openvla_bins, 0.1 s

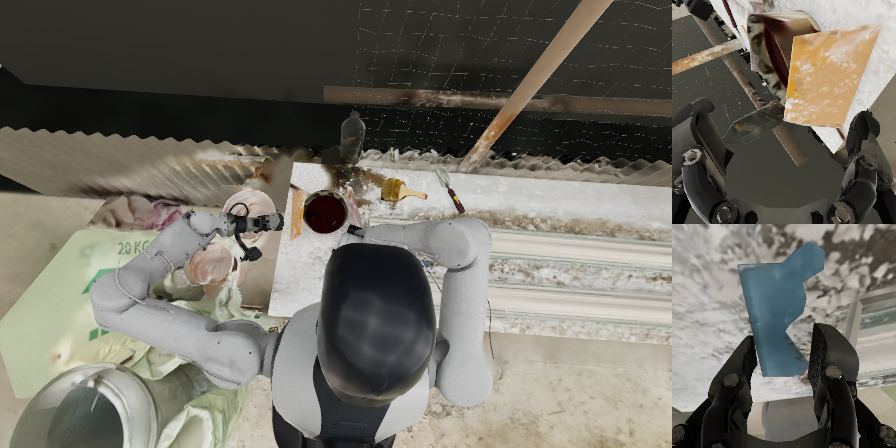R 53 153 1131, -2 31 95, 95 30 -8, 44. L -205 3 1085, 85 1 53, -52 19 83, 101. Camera 1172, 1 -32 -95

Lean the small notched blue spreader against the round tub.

128 127 127 136 126 124 60 128 128 128 128 128 128 217
